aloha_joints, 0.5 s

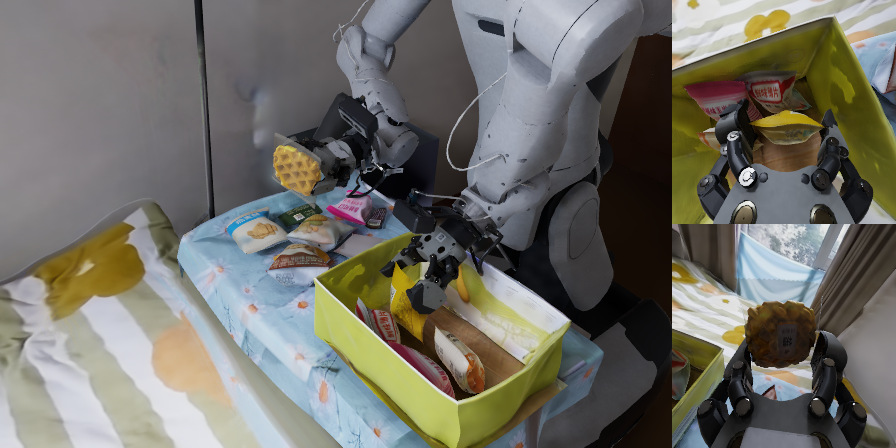R joints -71 -50 28 -111 -84 51 4, 440 -88 256, 97 21 11, 16 -92 35, 83. L joints -14 -89 68 -117 -88 29 73, 380 114 120, 79 -11 -60, -21 -97 -11, 88. Camera 847 598 711, -48 -67 -57, -81 58 0
[-0.242, -1.549, 1.193, -2.039, -1.527, 0.510, 1.268, 0.73, -1.233, -0.878, 0.487, -1.936, -1.467, 0.883, 0.072, 0.69]

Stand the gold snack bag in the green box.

[-0.187, -1.551, 1.193, -1.973, -1.514, 0.525, 1.262, 0.71, -1.233, -0.878, 0.487, -1.936, -1.467, 0.883, 0.072, 0.67]
